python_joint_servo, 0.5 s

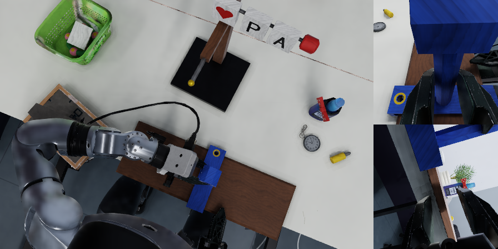R joints 46 -20 29 -11 -88 20 -49, 123 -125 12, 99 11 1, -1 0 100, 30. L joints -50 53 -64 -32 -51 19 -16, 181 -65 82, 0 -93 -37, -100 0 0, 20. Camera 133 -37 833, 18 7 -98, 37 -93 0
right.servo_j([0.796, -0.349, 0.514, -0.186, -1.543, 0.346, -0.860])
right.gripper.move(0.030)
left.servo_j([-0.871, 0.930, -1.120, -0.552, -0.885, 0.328, -0.280])
left.gripper.move(0.020)

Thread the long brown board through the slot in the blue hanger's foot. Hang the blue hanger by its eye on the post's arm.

right.servo_j([0.884, -0.540, 0.370, -0.140, -1.332, 0.218, -1.042])
left.gripper.move(0.000)
